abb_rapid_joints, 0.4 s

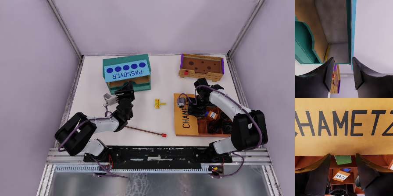R joints 14 85 55 -54 -14 -73, 242 -233 71, 3 26 -97, 100 -3 2, 56. L joints -41 82 23 55 -52 -89, 351 152 193, 98 20 -5, 6 -5 100, 40. Camera -159 29 954, 49 3 -87, 1 -100 -2
T_ROB_R: MoveAbsJ [14.0,84.6,54.6,-54.4,-13.8,-73.2], vmax, fine, tool0;
T_ROB_R: g_MoveTo 55.9;
T_ROB_L: MoveAbsJ [-40.7,81.6,22.6,55.4,-51.7,-89.4], vmax, fine, tool0;
T_ROB_L: g_MoveTo 39.6;

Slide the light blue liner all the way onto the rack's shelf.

T_ROB_R: MoveAbsJ [14.7,86.1,53.9,-52.6,-16.7,-72.2], vmax, fine, tool0;
T_ROB_R: g_MoveTo 56.5;
T_ROB_L: MoveAbsJ [-40.3,81.7,23.6,58.3,-51.7,-89.6], vmax, fine, tool0;
T_ROB_L: g_MoveTo 39.7;
